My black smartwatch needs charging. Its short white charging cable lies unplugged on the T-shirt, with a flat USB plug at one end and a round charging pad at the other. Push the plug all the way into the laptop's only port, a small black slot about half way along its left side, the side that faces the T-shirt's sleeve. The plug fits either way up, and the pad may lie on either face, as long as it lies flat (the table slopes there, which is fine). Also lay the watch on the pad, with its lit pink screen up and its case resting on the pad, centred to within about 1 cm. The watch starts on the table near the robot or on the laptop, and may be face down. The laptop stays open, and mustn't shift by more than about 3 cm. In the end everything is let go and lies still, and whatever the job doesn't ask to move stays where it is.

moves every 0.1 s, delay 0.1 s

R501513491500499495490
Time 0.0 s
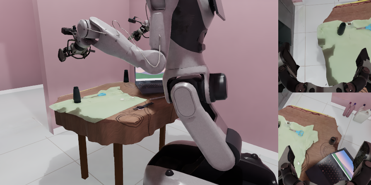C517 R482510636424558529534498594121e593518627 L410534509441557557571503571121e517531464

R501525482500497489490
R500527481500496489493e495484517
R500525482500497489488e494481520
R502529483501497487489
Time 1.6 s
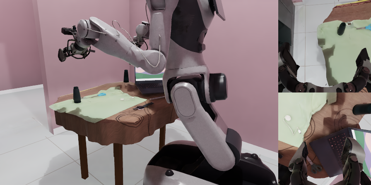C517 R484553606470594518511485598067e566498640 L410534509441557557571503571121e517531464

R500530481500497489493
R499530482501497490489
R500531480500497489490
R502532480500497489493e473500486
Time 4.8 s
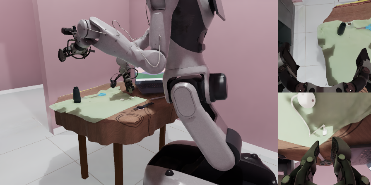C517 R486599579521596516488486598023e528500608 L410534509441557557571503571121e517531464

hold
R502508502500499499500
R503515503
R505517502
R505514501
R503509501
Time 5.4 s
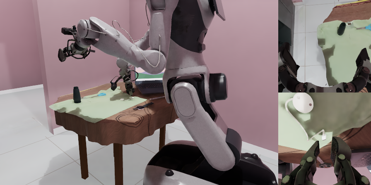C517 R487605580522596517487486598023e528502606 L410534509441557557571503571121e517531464

R502508500e497499495
R501508500e496498494
R500506502
R500506501
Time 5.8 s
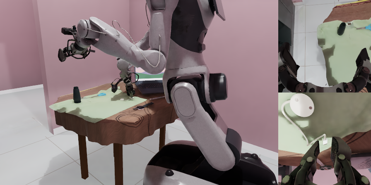C517 R487608581522596517487486598023e528502605 L410534509441557557571503571121e517531464

R501505500
R502505499
R502506499
R502505499
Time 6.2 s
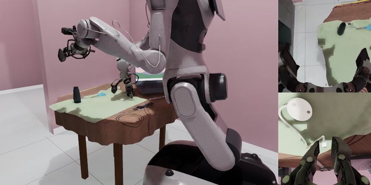C517 R487609581522596517487486598022e527503604 L410534509441557557571503571121e517531464

R502504499
R502504500
R502504500
R502504500
R502504500
R502504500
R502504500
R502504500
R502504500
R502504500
R502504500
R502504500
R502504500
R502501500500500500495
R503498500500500500495
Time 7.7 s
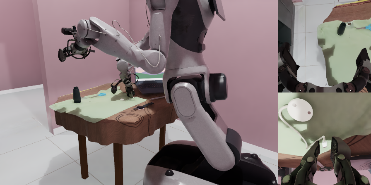C517 R487609580522596517487486598020e527503604 L410534509441557557571503571121e517531464

R503499500
R503501501
R502504502
R502506502
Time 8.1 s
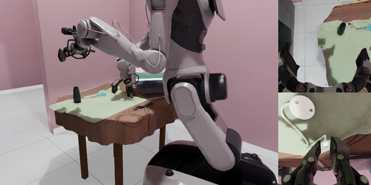C517 R488609580522596516487486598017e528503604 L410534509441557557571503571121e517531464

R502504501
R502503501
R502503501
R502503501
R502503501
R502503501
R502503501
R502503501
R502503501
R502503501
R502503501
R502503501
R502503501
R502503501500500500484
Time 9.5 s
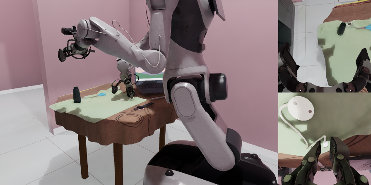C517 R488609580522596516487486598017e528503604 L410534509441557557571503571121e517531464

R502503501500500500484
R501503502501500500493
R501502502501500500494
R501501502501500500494
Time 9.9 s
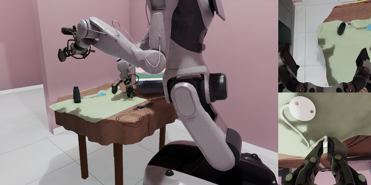C517 R488610580522596516487486598008e528503604 L410534509441557557571503571121e517531464

R501501502500500500494
R501493502
R501484501
R500478501
R499476500
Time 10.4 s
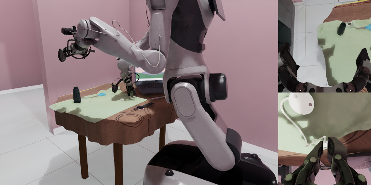C517 R488605580522596517487486598008e528501606 L410534509441557557571503571121e517531464

R499485501
R499494501
hold
hold
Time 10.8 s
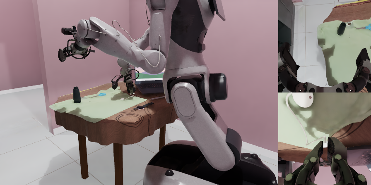C517 R488602581522596517487486598008e527498609 L410534509441557557571503571121e517531463

hold
R499494514503498500494 L512506503496505500495
R499489528506497501494 L524511506493511500495
R498490530506497502494 L524511506493510500500
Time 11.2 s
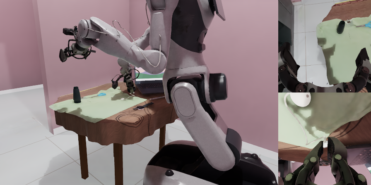C517 R488600585521596521485482597008e528497611 L414536511445560558576506565117e518531460

R499492531505497502494 L524511506493510501494e509494470
R499492534506496502494 L528513508492512501495e508491464
R499493530506497501494e499484511 L525514505492510500500
R499495530506497501494e499485509 L525512506493510500494
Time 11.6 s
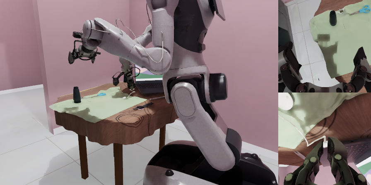C517 R488597597518594528482475595008e529492617 L424540513453565559584513553112e521528451

R498496535507495502494 L528513507492512500495e503489473
R499498530505496502494 L524512506493510500500e500488470
R500499531505497502494 L525512506492511500494
R499500534506496502494 L528513507491512500495
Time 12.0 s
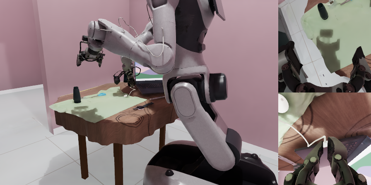C517 R487596609514592536477467592008e529489620 L433545515461571559591518538106e522525442

R499501531506497501494 L524511506493510500500
R500501515503499500494 L526512506493511500494e496486475
R500500504 L531515507491513501494e492482471
L524512505492510500500
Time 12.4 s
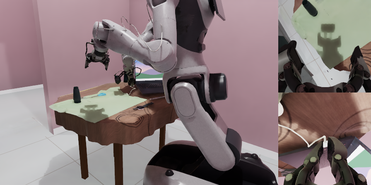C517 R487596616512590541476462589008e530488621 L444549518470577556595522521098e522522436

Re497494498 L525511506493510500495
Re496494498 L529513507492513501495
R498499501 L524511506494510500500e488486483
L523511506493509500494e482484483
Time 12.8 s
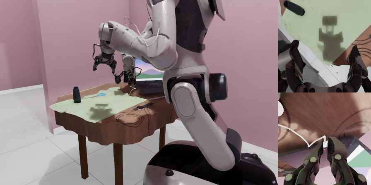C517 R487596617512590542475462589008e529487621 L454554520477582553597524506093e519518431

L529515506491513500495
L524511507494510500500
L522512506493510501494
L527516507491512501494e480492495
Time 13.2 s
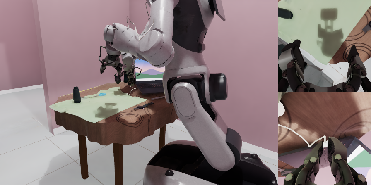C517 R487596616512590541475462589008e529487621 L463559522483587546596524489087e514514427

L524513507494510500500e478489494
L523514506494511500495
L527517507492513501495
L524514507493510500500
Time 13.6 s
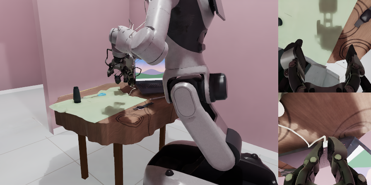C517 R487596617512590541475462589008e529487621 L473566524490592538593523471080e508513428

L525514507494510500494e481499506
L527518508492512500495e477499508
Re497495498 L523516505493511500500
Re497495498 L523514507494510500494
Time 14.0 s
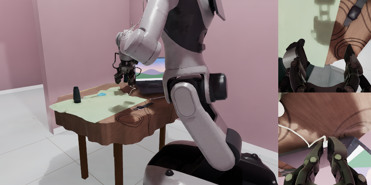C517 R487596616513590541476463590008e529486621 L483571527495595531588519456075e502514432

L527517507492512501495
L524514507494510500500e481503515
L524515508494510500494e477501516
L524518505491513502494
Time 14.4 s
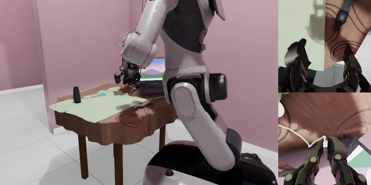C517 R487596617512590542475462589007e528485620 L492578529498598521580515442068e499518438

L524514507493511500500
L523514508494510500494e488506521
L523515506493510500495e484504523
L522514505494510500500
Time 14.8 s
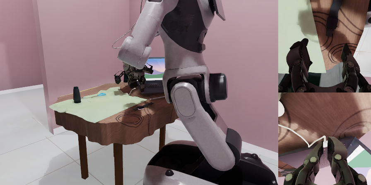C517 R487596617512590541475462589007e528485620 L502584531500599511570508429061e495520446

L513508504497506500500
L510507503497505501495e482496515
L510507503496505501495e476494519
L510507503497506501500
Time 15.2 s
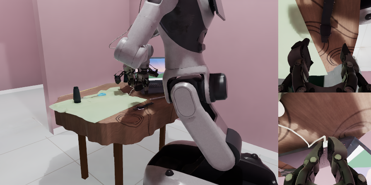C517 R487596617512590541475462589007e528485620 L507587532500600506565504424057e490520453

L508506503497504501500
L507505502498503500500e487496514
L505503502498503500500
L504504501498503500500
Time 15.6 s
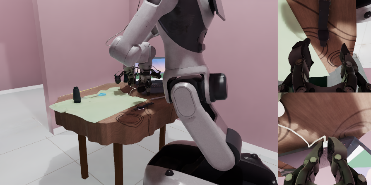C517 R487596617512590541475462589007e528485620 L510589533500600503561502421056e485519458

L506504502498503500500e487494513
L506504501498503500500e483492515
L502502502499503501500
hold
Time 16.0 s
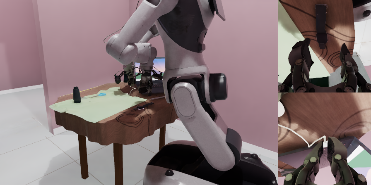C517 R487596617512590541475462589007e528485620 L512591533500600500558500419056e481517462

Le495497503
Le495497502
hold
hold
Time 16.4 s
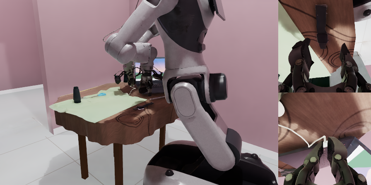C517 R487596617512590541475462589007e528485621 L512591534500600500558500418056e480517464

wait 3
R504505501500500501494
R507509502
R510510502500499501494
R507507502
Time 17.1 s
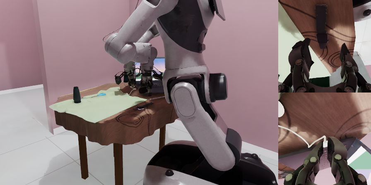C517 R488598617510590542476462589007e529486621 L512591534500600500558500418056e480516464

R507506501
R506506502
R506506502
R506506502
